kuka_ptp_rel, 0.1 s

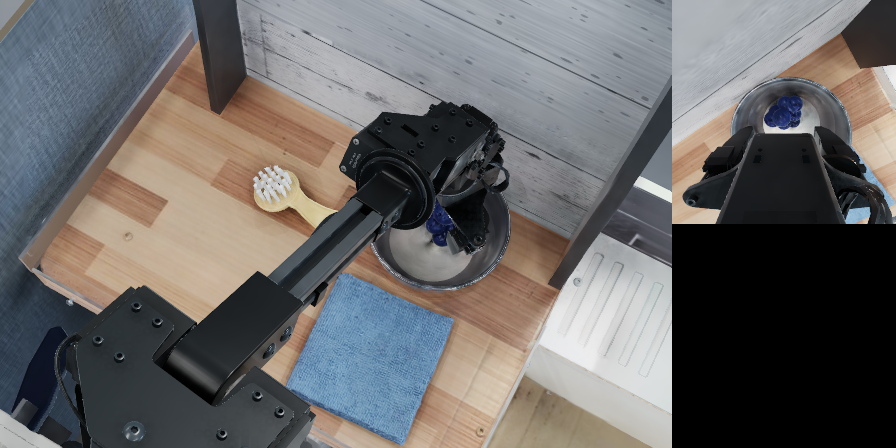R joints -7 23 5 4 53 25, 383 -37 68, 15 2 -99, -55 -83 -10, 52. Camera 80 -112 770, 33 18 -93, 49 -87 0

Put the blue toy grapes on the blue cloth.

PTP_REL {A1 -0.02, A2 0.01, A3 -0.13, A4 0.01, A5 0.06, A6 -0.08}
